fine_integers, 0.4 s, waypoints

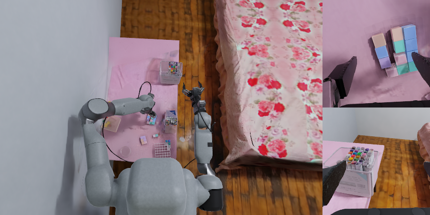R 665 -219 261, 96 13 -25, 14 -99 0, 100. L 488 71 51, 1 0 -100, -41 -91 0, 72. Camera 56 -6 1448, 34 -1 -94, 1 -100 2
66511,-21852,26050,-24169,-1722,-18654,10040,48833,7130,5147,30728,-6523,129,7246

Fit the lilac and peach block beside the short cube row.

66511,-21852,26050,-24169,-1722,-18654,10040,37609,9150,5716,28486,-13333,-5,8094
